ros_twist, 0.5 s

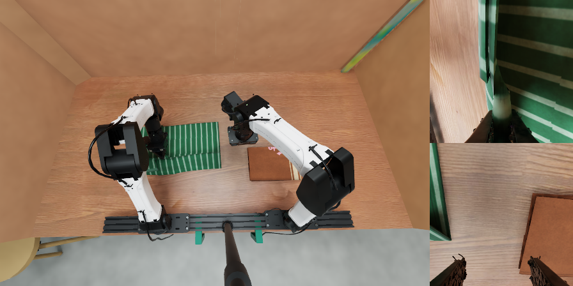R 298 -65 127, -1 -1 -100, 8 -100 1, 40. L 270 267 65, -57 -4 -82, 82 4 -57, 11. Camera 67 35 782, 34 0 -94, -3 -100 -2

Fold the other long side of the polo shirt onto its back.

right_twist: {linear: {x: 0.000, y: 0.000, z: 0.000}, angular: {x: 0.00, y: 0.00, z: 0.00}}
right_gripper: {position: 0.041}
left_twist: {linear: {x: 0.001, y: 0.000, z: 0.007}, angular: {x: -0.01, y: -0.01, z: 0.00}}
left_gripper: {position: 0.000}
